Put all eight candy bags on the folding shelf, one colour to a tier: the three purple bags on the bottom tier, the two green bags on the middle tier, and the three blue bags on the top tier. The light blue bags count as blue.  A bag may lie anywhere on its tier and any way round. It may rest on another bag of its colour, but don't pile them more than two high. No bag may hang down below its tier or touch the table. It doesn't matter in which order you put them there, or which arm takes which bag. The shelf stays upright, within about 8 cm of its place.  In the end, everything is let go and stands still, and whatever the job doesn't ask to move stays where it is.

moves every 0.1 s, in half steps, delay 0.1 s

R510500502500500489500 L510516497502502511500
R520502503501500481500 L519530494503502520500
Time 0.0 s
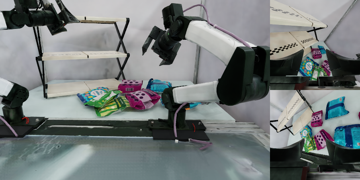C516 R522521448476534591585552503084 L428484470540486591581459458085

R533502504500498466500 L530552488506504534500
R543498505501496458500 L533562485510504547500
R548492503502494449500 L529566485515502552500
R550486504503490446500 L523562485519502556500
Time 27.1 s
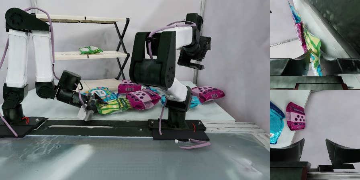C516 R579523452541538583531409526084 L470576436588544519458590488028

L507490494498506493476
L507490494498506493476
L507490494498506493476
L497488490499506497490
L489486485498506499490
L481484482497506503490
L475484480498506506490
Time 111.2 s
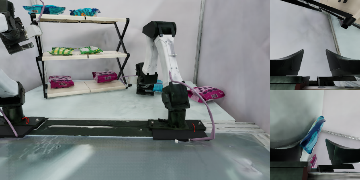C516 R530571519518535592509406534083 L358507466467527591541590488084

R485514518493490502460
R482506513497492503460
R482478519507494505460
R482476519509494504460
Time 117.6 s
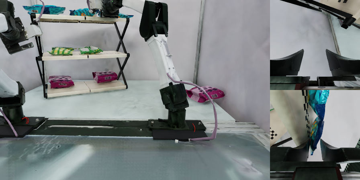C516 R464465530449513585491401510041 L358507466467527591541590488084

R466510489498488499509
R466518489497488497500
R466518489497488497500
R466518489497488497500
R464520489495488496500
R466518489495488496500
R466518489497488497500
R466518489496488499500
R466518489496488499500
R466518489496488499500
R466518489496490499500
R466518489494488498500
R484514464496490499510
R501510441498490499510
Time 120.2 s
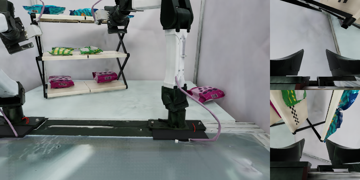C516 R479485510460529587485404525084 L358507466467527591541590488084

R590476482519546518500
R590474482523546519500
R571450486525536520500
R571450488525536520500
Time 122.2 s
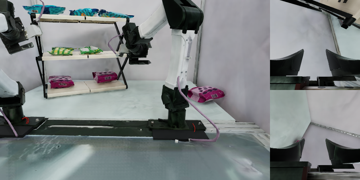C516 R522525501529536589506407536084 L358507466467527591541590488084

R565508497522540510500
R575520494520544510500
R562510495519538507500
R562508495521538508500
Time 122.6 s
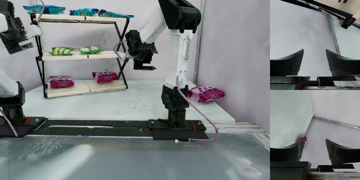C516 R530533500541537583512407535084 L358507466467527591541590488084

R562508493522540508500
R572520491521544508500
R560512493519538505500
R560514493519538505500
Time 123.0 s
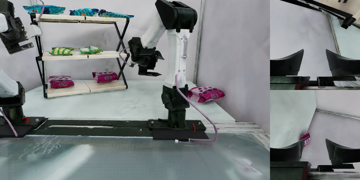C516 R539541498553538576518408534084 L358507466467527591541590488084

R562514493522538504500
R571524492522542504500
R560514493520536503500
R558516494521536501500
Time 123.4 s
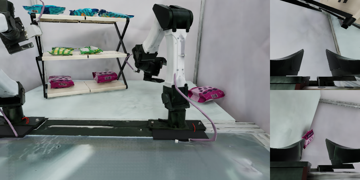C516 R547550496563540567523408532084 L358507466467527591541590488084

R558514494523538502500
R567526493521542501500
R560518495519538501500
R557518496520536499500
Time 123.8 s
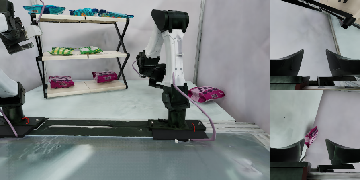C516 R555559494572541557529409529084 L358507466467527591541590488084

R554514499520536497500
R556516499520536497500
R554510503520534497500
R542496514523528496500
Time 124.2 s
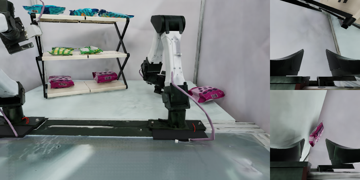C516 R563569490578543545533410528084 L358507466467527591541590488084

R533484521526524495500
R527480525524520494500
R526484522521518495500
R524490522520516499500
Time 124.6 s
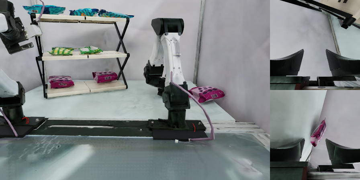C516 R567571490583540539534409523084 L358507466467527591541590488084

R521494518517514500500
R519500518516512502500
R519506518515512501500
R517508517512510502500
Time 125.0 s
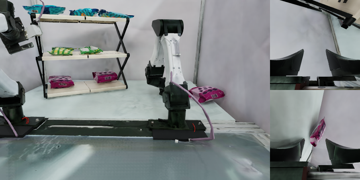C516 R569571490585537536533407518084 L358507466467527591541590488084

R515510516511508504500
R511508515511506506500
R510508514510504508500
R509508516508504507500
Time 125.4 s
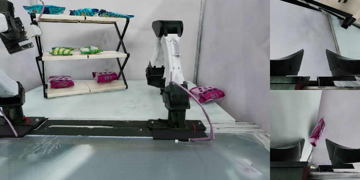C516 R570571490587535534531406516083 L358507466467527591541590488084

R509508516508504507500
R507508515508504507500
R507508515508502507500
R508508514508502507500
R508508514508502507500
R524510522508502507500
R541510528508502507500
R558510534508502507500
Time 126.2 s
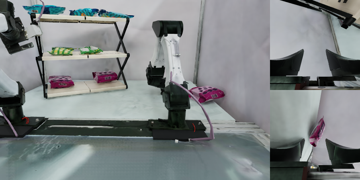C516 R571571491588535534531406515083 L358507466467527591541590488084

R564510539506502507500
R564510539504498508500
R563510538504496508500
R558510534504494508500
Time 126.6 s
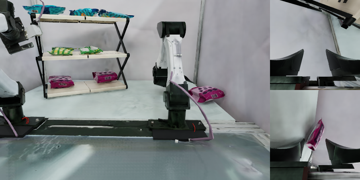C516 R580571493589534531532406512083 L358507466467527591541590488084

R553510530504494508500
R537510520502492507485
R524510511502492505484
R516508504502494505467
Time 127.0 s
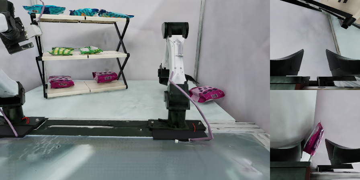C516 R587572494588536531534407513074 L358507466467527591541590488084

R513498500504496501478
R513494499504500500464
R516488497507502498475
R516488497505502498460
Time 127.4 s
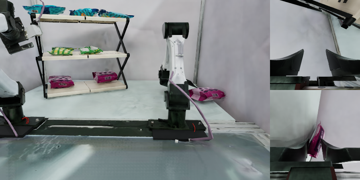C516 R587574495586538535535407514041 L358507466467527591541590488084

R515492493503504499465
R516492491500504500470
R516492491500504500481
R517492489500506500485
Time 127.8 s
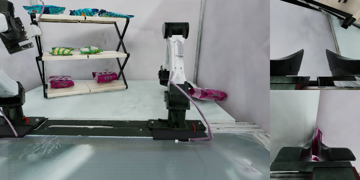C516 R587574495585538536536407513013 L358507466467527591541590488084

R517490489501506498492
R516488491501506498493
R516486491501506498493
R504460491501504496493
R491434490502500494493
R463410490504494491493
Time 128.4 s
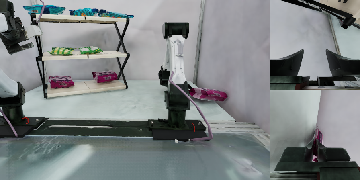C516 R587575494585539536536408514008 L358507466467527591541590488084

R442386495507488488493
R416376509513484483493
R406374516518482481493
R441396508517492483493
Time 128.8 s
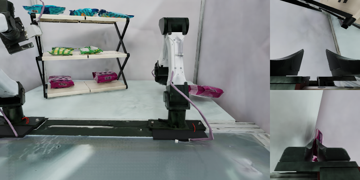C516 R576569493580541544535409521008 L358507466467527591541590488084

R480416497515504482493
R512426490513514481493
R524426492515518482493
R524424494517516483493
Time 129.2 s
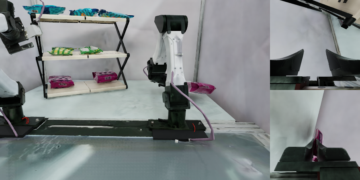C516 R568567495576541551534409524008 L358507466467527591541590488084

R523424496517516483493
R523422496517516483493
R522422498517516483493
R522422498517516483493
R486418503521506484493
R450416509523496485493
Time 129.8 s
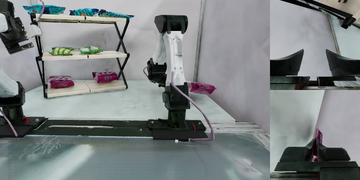C516 R568567494576542550534409525008 L358507466467527591541590488084

R410412513525486486493
R377408516526476486493
R368404515528474489493
R372404510528476489493
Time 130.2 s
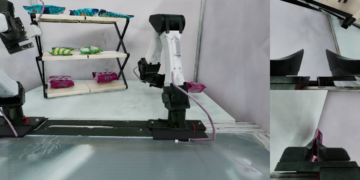C516 R551566496566541562530409528008 L358507466467527591541590488084

R376404507528480489493
R376402507529480492493
R372400510531480492493
R368396517532480495493
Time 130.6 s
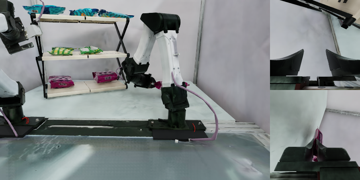C516 R529565495551541576523409533008 L358507466467527591541590488084

R365398518531480497493
R364404515527478495493
R363416513524478494494
R362422510522476491493
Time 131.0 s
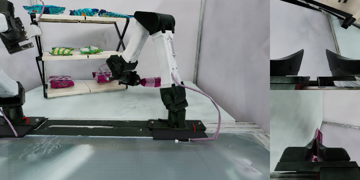C516 R505560496534538586520408533008 L358507466467527591541590488084

R359422511522476493493
R357420513521474495493
R351418515522472500493
R344416517523468502493
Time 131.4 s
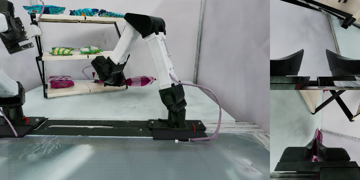C516 R484560494519537591511407536008 L358507466467527591541590488084

R340418517522466504493
R336418516521464506494
R333414519522464508493
R332410521521462512494
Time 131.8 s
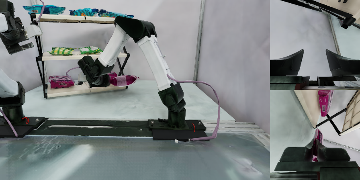C516 R461560493501537593502407537008 L358507466467527591541590488084

R331406522522462515493
R329402524523460517493
R327398529524458522493
R325396535523454524494
